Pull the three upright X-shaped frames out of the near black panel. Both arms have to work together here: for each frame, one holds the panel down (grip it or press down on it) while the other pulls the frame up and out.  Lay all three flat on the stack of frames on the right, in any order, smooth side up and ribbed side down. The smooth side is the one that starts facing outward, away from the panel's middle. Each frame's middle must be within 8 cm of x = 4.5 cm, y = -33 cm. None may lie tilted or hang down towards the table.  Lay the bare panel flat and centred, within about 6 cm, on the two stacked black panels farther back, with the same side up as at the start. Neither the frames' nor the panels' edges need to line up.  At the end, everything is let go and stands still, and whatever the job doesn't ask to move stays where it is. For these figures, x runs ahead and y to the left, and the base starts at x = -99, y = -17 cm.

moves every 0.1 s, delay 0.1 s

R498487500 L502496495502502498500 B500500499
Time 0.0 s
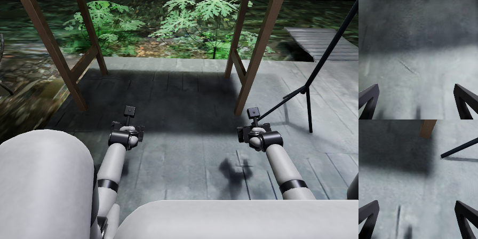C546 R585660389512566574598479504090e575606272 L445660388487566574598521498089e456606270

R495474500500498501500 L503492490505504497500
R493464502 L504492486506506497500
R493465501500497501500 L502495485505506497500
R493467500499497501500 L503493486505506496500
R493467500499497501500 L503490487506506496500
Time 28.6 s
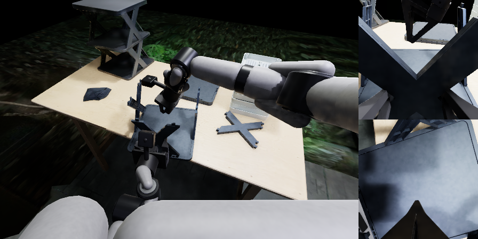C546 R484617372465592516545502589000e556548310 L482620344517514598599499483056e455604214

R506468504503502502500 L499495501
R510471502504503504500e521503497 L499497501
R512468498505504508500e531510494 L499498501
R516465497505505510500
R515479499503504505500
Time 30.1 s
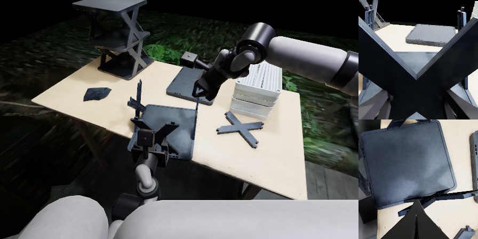C546 R512594366453584527538491592000e594539296 L482619345517512598599499483055e454604214

R536499486504490494500
R528497493503494496500
R526497491503495497500 L511499496498505501490
R527498487504493497500 L521498492497509502490
R535500484503493496500 L527499489496512502490
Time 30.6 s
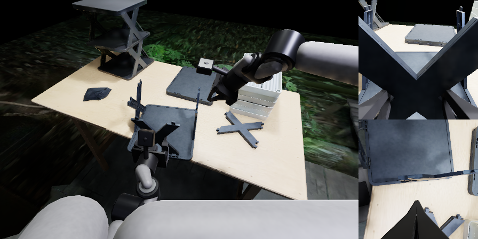C546 R525594361454585526524484596000e603532287 L484618344519513597598500481055e452603215

R528499491503496497500e515492479 L520501492497509502490
R524498489504497499500e515493477 L518500493497509504490
R525502484504497501500 L523498491497511502490
R535505482503499500500 L526498490497513504490
R528504488502500499500 L517497494498508503490
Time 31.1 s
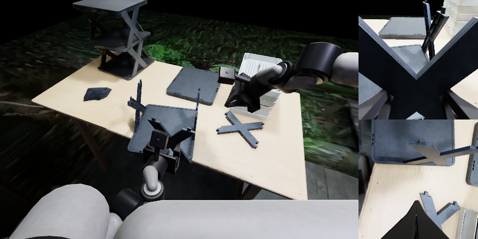C546 R539595355454584527517478596000e611527275 L496619339536520591593501463055e434596224

R523502487503501501540 L517498494498508502490
R522502484505501504540 L521499492497510502490
R532506480505503504540 L527499489495512503490e484486524
R526505486503503501540 L517499493497508503490e488489518
R522503486504504502540 L518498493498509503490
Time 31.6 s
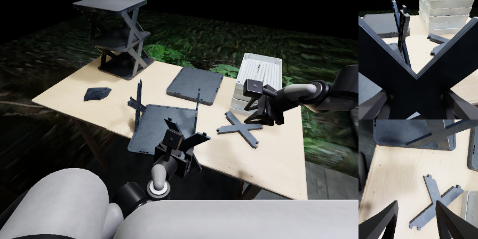C546 R554599347452581533520474594051e616521261 L506617335549525583586501449055e425590235

R521502484506505506531 L526500489496513504490
R524505482504505505515 L526500489496513504490
R527507483503506504505 L526497493496513505490
R526503485505506505500 L533498490494516506490
R528505485505507505500 L534496495494517508490
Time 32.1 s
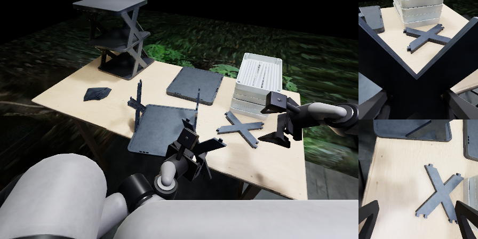C546 R563601340447573542528469591090e616516252 L518618330563535569574501433055e424588243

R528507487504507504500 L529495501495515510490
R521504490504505503500 L524495508494513512490
R518502491503504502500 L520497511494512514490
R516501492503504502500 L517496516494511515490e515490551
R515501493503503502500 L516495516494510515490e517486553
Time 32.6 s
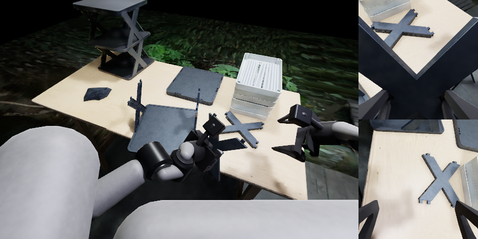C546 R573604334445567551538466586090e615513247 L531617332568555548555505417055e429588261

R512501494502503502500 L512495519495509516490
R511501495502503501500 L513495518494510515490
R509500497502502501500 L514496516493510516490
R509500497 L513495517494509516490
R508500498501502501500 L515494516494510515490
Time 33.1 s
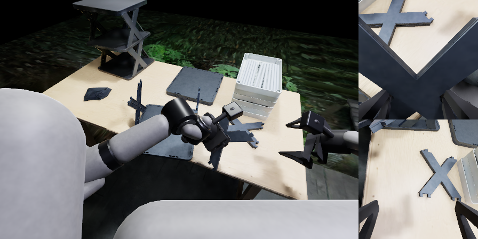C546 R578605331445563554542465584090e615512246 L536617341555577530539508408055e440579285

R506499498 L514495516494510516490
R506499498501502501500 L512495517494509517490
R506499498502502501500 L513494517495509516490
R507499498502503500500 L511494516496509515490
R506500498 L509495513496507513490e533453520
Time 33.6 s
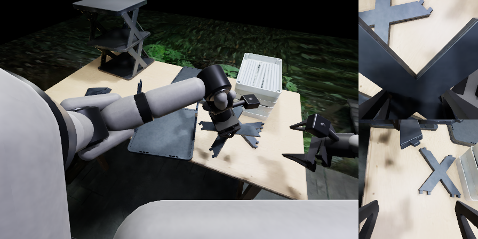C546 R580606329445562556544465583090e615512245 L542616348536593513522505403055e455561303

R504498500 L508495511497506511490e530460514
R503498501 L506495506498504506490
R503498500 L506496505499503504490
R503498500501501501500 L504500504498503505490
R503498500 L502501506498503507490
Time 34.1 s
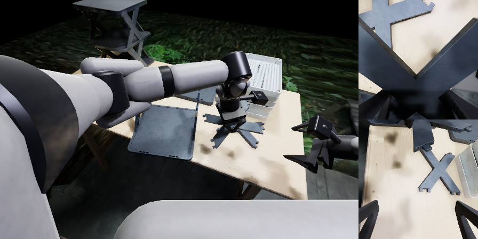C546 R581606329445561557545464582090e615512245 L544615352523597506514503401055e467547309

R504499500 L506497506498504506490
R503498500 L506497505498504506490
R503497501 L504498504498503505490
R503498501 L503499502499502503490
R503498501
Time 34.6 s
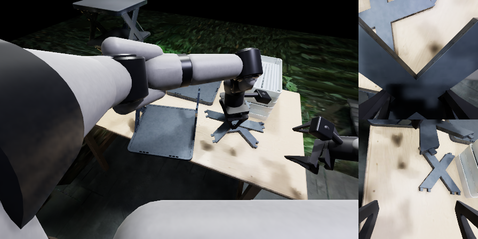C546 R582606328445561557545464582090e615512245 L546615355514599502509500400055e475540310

R502498501
R502497501 L498501499
R501498501 L498501499
R501498501
hold
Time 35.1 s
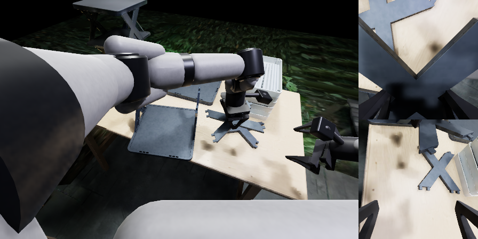C546 R582606328445561557545464582090e615512245 L546615355514599501508500400055e476539310

hold
B502503495
B505506489
B507509484
B509510482
B509511481
B509511481
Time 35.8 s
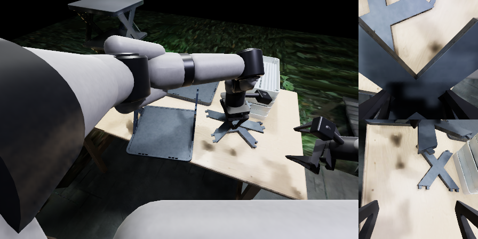C546 R583605328446561558547464581090e615511244 L548614356514599501507500400055e477538311

B509511481
B509511481
B510511481
B510511481
B510511481
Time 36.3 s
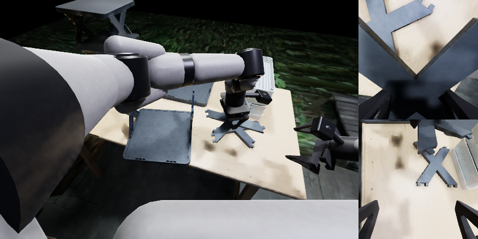C547 R585608327445561558546464581090e618514243 L549617354514599501508500400055e479542309

B509511481
B509511481
B509511481
B509512481
B509512481
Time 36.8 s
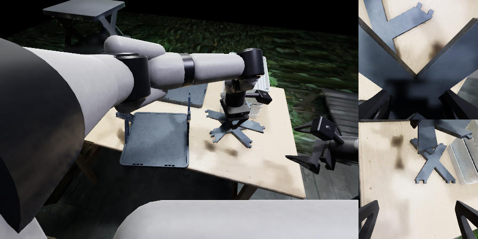C547 R582603331445561558546464581090e615509247 L546612357514599501508500400055e476536312

B510512481
B510511481
B510511481
B509511481
B509511481
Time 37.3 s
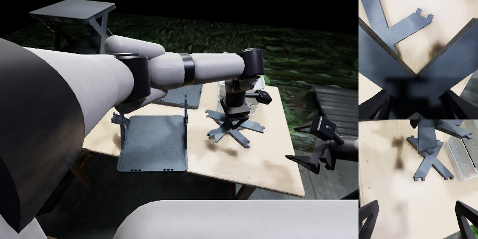C546 R583609330445561558546464581090e616515246 L547618356514599501508500400055e477543311

B509511481
B509511481
B510512481
B509512481
B510512481
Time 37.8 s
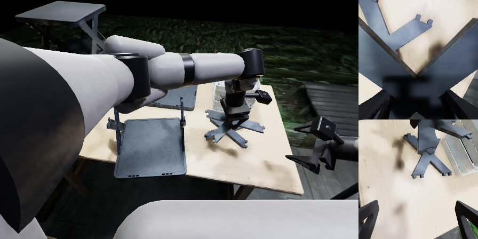C546 R585605329446561558546464581090e617511245 L549614356514599501508500400055e479539311

B509511481
B509511481
B509511481
B509512482
B510512481
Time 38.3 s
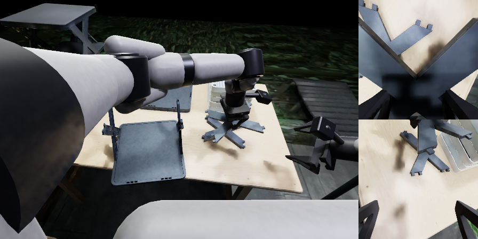C546 R584604328446561558546464581090e616510245 L548613355514599501508500400055e478538310

B510512481
B510511481
B509511481
B509511481
B509511481
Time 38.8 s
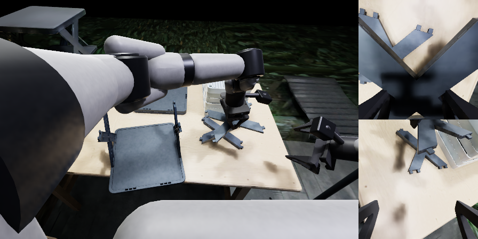C546 R582603330445561558546464581090e614509246 L546612356514599501508500400055e476536311

B509512481
B509512481
B509512481
B509512481
B509511481
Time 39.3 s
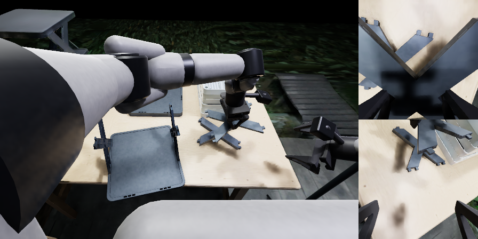C546 R585606329445561557545464582090e618511246 L548615356514599501509500400055e479539309

B507508487
B505505493
hold
hold
hold
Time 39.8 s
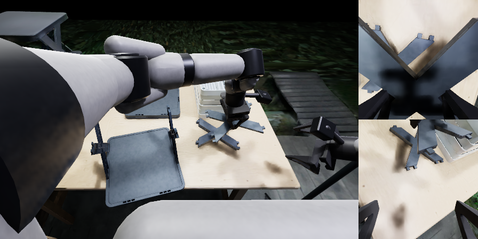C546 R584605330445561557545464581090e617510246 L548614356514599501508500400055e479538311

hold
L496513506500503505490
L492526512500506510490
L495524511500506509490
L499523509500507509490
L498528510499509510490
L497525508499507509490
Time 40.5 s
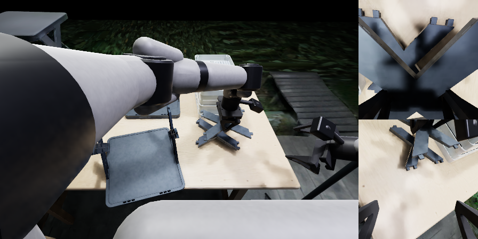C546 R584605330445561557545464581090e617510246 L543625363497600502499502400055e489538309

L500524504499505506490
L502527504499505504490
L503527501499503502490
L503524498
L506513498
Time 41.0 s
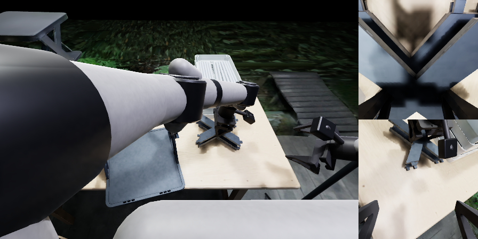C546 R584605330445561557545464581090e617510246 L541638366487599502492501400055e500544306

L505505498
L504500498500500499514
L502500500500500499514
L501500501500500499511
hold
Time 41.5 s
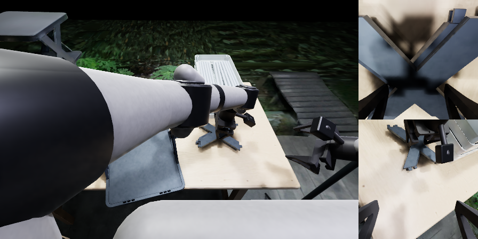C546 R584605330445561557545464581090e617510246 L542640366488599501492500400066e503546305

hold
hold
hold
L500492500
L500485500
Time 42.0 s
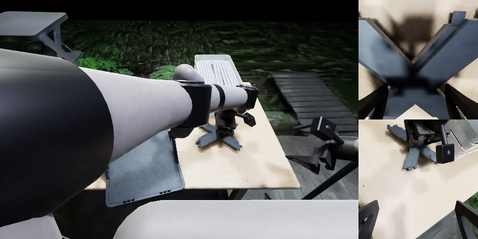C546 R584605330445561557545464581090e617510246 L543640366489599500491500400067e502545305

L497472500
L494465499500498500500
L492461499
L491473500
L488475498500497498500e473487506
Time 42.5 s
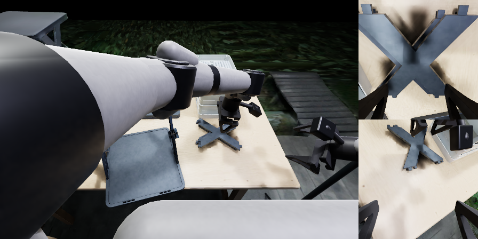C546 R584605330445561557545464581090e617510246 L543625365491600502492501400067e494538308

L484473493499495495500e461486507
L479467496499494493500
L481476501501495496500
L481477500501495496500
L482473494500495495500
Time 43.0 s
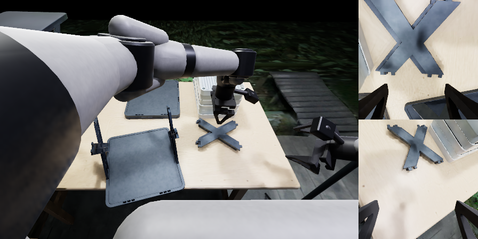C546 R584605330445561557545464581090e617510246 L537613363499600500498500400067e479531310

L480467494500494494500
L481477500501495496500
L477484496500495496492
L472484491500493495492
L466481490500492494485
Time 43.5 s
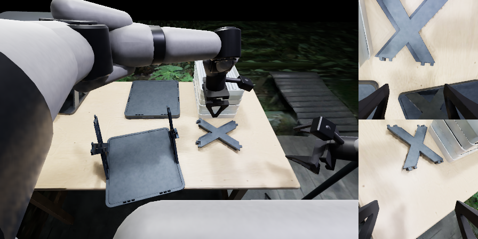C546 R584605330445561557545464581090e617510246 L530601360510600501504501400061e465526308

L472489496500493497485
L472495493500494497485
L470496489500494496485
L461496487500492496485
L468499493500493498485
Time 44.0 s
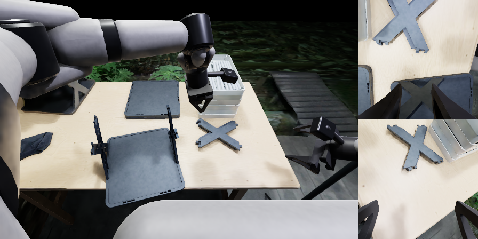C546 R584605330445561557545464581090e617511246 L517595356518598504514501401031e448525302

R488501504499497503500 L471500491500494498485
R476503508497493506500 L471498488500494496486
R467505510496490508500 L463497487500492496490
R476504507497493505500 L470500493500493498493
R477505505497493505500 L473500491500495497500
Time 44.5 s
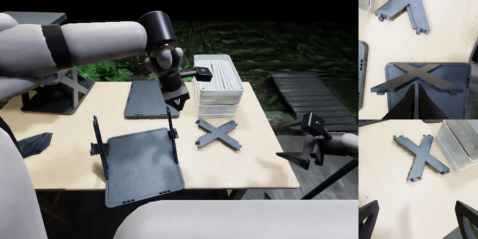C546 R577605333437558551542469586090e619515250 L501594352523597508526502404002e433525293

R473506507496492506500 L473497488501495495500
R468506510496490508500 L463497487501492495500
R476504506496493506500 L471500492500494498500
R478505506496493505500 L473501491499495498500
R474505507496492506500 L472500489500494496500
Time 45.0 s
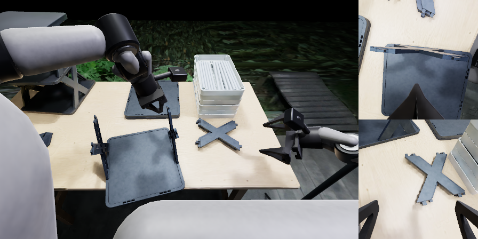C546 R565607336426554540533478592090e620522256 L488593347528595512535501406000e422522281

R468506510496491507500 L463501487500492495500e480493465
R476505504497493505500 L472502491500494497500e486496475
R477505506497493505500 L481516491499495498500
R474506508495491506500 L486528491500495498500
R467506510495490508500 L483535490499493498500
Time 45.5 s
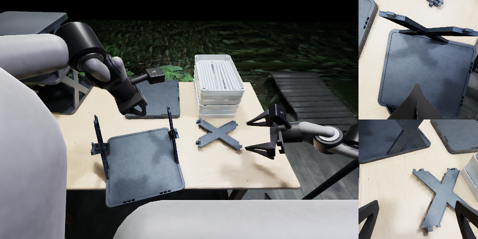C546 R554610341417549528523485596090e620531263 L475596345532593517544501410000e416521270

R475503504497493506500 L488522492498495499500
R478504504497494505500 L495523496499497499500
R476505507496492506500 L497530499500497500500
R469505510496491507500 L496540497499496500500
R474504504496493506500 L500529496498498499500
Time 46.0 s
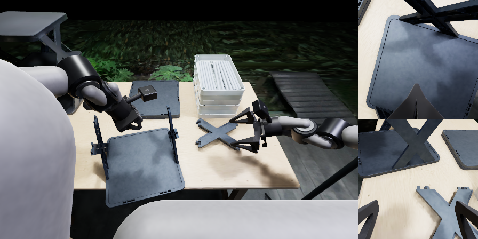C546 R542612345410541514512492599090e617542271 L471609343532593520552501414000e415526269

R475505504496493505500 L500527498
R474506507496491506500 L499531499500499500500
R467504510496490507500 L500539498
R473502504497493506500 L502529496
R472504504498492505500e485526511 L502526497
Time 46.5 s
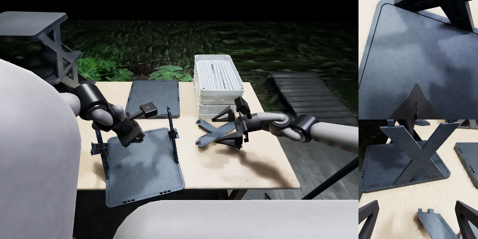C546 R529614349405532500499498600090e610554280 L470625342532593520554499416000e415535272

R470507506498490505500e478531515 L501529500
R465509506498490505500 L501534498
R471506499498492504500 L503524497
R479506500499494502500 L503514498
R484505504500494501500 L501509499
